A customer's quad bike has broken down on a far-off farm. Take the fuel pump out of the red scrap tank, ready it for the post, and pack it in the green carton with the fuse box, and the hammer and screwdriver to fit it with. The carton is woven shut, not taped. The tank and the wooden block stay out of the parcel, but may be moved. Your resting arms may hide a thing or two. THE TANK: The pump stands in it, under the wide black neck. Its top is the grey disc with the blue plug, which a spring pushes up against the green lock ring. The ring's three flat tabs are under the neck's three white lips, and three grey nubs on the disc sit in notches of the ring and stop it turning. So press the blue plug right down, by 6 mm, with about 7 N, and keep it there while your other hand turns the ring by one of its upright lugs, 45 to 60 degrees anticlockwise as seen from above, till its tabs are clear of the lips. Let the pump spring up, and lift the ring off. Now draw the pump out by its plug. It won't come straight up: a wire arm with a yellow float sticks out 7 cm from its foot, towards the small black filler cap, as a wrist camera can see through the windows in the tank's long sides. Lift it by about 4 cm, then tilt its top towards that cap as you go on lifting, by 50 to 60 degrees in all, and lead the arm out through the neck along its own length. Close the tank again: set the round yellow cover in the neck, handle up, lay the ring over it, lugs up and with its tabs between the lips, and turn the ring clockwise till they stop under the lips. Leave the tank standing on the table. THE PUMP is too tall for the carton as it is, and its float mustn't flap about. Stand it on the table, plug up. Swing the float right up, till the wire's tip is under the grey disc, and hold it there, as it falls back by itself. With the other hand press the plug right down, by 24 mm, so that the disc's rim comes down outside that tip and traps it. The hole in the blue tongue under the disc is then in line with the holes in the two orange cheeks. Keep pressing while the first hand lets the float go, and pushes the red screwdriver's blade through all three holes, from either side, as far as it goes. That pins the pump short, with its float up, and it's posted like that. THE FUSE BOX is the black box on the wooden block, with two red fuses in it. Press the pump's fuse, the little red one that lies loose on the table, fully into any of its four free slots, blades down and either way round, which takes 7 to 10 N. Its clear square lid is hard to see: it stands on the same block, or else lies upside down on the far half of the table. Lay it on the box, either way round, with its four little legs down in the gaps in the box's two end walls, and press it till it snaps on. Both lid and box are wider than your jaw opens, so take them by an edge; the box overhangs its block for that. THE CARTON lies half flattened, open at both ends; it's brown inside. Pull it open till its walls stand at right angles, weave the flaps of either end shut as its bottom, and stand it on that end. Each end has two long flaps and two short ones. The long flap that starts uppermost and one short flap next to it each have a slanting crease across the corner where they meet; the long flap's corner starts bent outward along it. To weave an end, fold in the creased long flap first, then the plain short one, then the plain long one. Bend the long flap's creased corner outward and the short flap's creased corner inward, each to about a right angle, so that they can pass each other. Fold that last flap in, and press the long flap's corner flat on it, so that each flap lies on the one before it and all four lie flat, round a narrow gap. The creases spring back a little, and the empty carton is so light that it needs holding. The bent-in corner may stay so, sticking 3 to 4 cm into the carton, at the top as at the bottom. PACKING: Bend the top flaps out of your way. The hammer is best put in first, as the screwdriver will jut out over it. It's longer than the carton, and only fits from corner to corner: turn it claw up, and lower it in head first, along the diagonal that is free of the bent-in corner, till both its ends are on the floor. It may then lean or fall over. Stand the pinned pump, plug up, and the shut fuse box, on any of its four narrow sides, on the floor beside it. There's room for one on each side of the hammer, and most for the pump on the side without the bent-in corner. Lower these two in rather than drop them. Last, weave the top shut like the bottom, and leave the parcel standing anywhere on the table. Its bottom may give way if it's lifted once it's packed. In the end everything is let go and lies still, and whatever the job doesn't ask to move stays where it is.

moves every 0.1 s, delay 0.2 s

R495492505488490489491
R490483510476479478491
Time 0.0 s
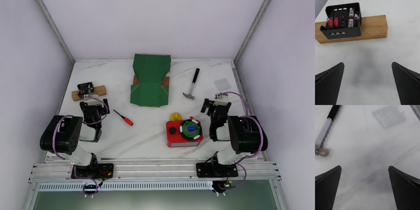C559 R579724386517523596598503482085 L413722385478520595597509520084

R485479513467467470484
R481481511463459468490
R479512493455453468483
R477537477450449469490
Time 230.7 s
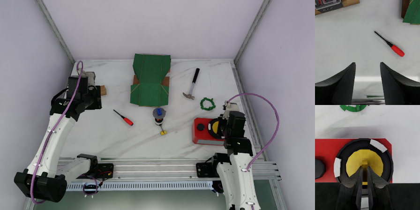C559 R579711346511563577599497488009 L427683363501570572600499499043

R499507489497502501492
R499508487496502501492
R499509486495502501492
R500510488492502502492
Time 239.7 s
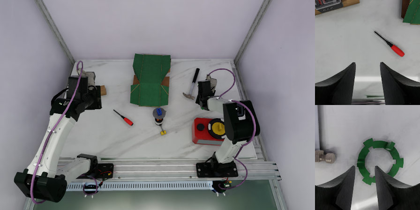C559 R570734397528569567593498464036 L427683363501570572600499499043

R500508507
R500511506
R501513504
R501512503
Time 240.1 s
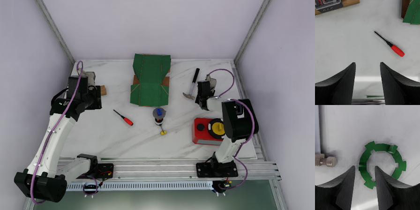C559 R569735399528568568593499464036 L427683363501570572600499499043

R501510501
R501509500
R502509499
R502510498
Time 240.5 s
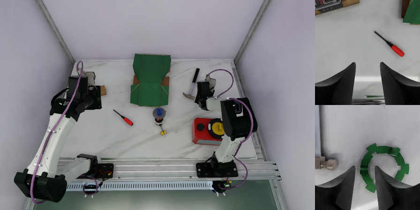C559 R569736400527567569593499464036 L427683363501570572600499499043

R502510498
R501510498
R502510498
R502510497497501499500
R502510497497501499500
R501510498
R501510498
R501510498
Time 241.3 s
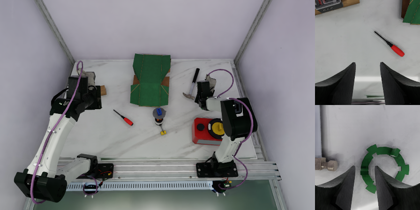C559 R569735400528566569593500463036 L427683363501570572600499499043

R501510498
R501510498
R501508498
R501505499
R501504499
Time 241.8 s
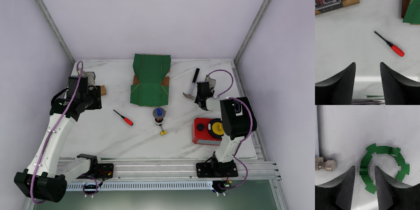C559 R570737400528567568593499463036 L427683363501570572600499499043

R501504499
R501504499
R501504499
R501504499
R500502500
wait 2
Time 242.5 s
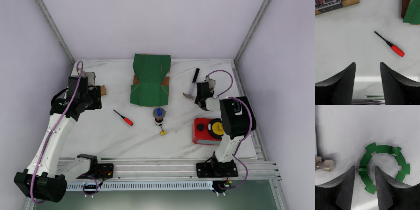C559 R570738399528568568593498463036 L427683363501570572600499499043

hold
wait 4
R500500500500500500464
R500500500500500500464
R500499500500500500477
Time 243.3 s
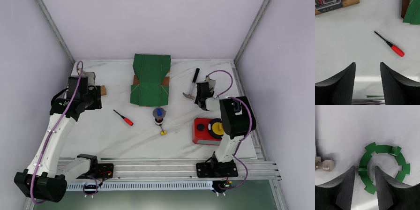C559 R570738399529568567593498463030 L427683363501570572600499499043

R500500500500500500488
R500500500500500500488
R500500500500500500488
hold
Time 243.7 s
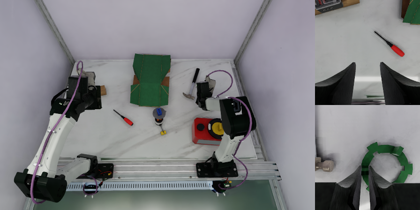C559 R570738400529568568593498462013 L427683363501570572600499499043

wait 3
R501489500
R502477499
R502462496
R502448494500499499490
R498426488502498499490
R496414482503496499490
R496412466501495498490
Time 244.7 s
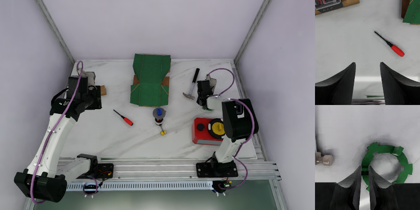C559 R570732397529570565593496463013 L427683363501570572600499499043

R495416453499493497490
R497429438497492496490
R500439428495491495490
R505459418494490494490
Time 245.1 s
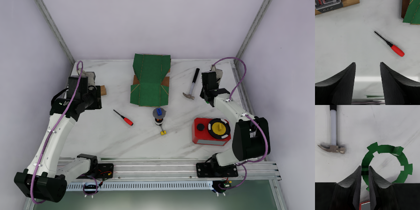C559 R568706391526566570594499466013 L427683363501570572600499499043

R508473412494489493490
R511499415494490493490
R513526418493490493490
R514547433491492493490
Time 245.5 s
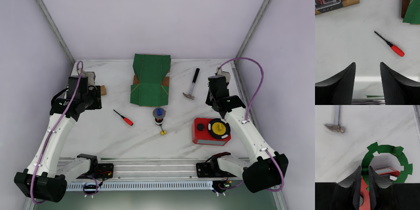C559 R568689370522564574596498474013 L427683363501570572600499499043

R512552449491493493490
R507543471494495495490
R503536485496496496490
R501522494498497497490
